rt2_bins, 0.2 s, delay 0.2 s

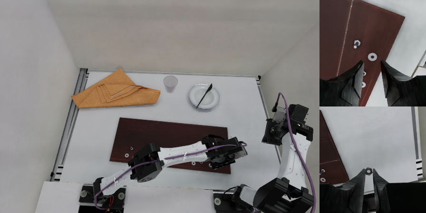R 246 -416 168, 40 -9 -91, -25 -97 -1, 12. L 168 -216 63, 14 -44 -89, -95 -30 0, 32. Camera -102 37 995, 51 3 -86, 5 -100 0

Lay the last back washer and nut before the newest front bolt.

0 128 128 128 128 128 128 254 131 149 134 128 128 140 168
